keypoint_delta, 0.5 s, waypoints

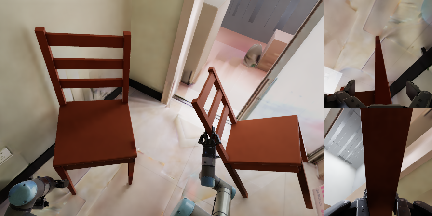R 438 896 684, 6 -37 93, -67 67 31, 37. L -364 1038 372, 0 88 47, -100 2 -4, 87. Camera 1447, 12 74 67, 99 -16 0

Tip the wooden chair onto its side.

R475527512470528515521480491 L500500500496500500505500500
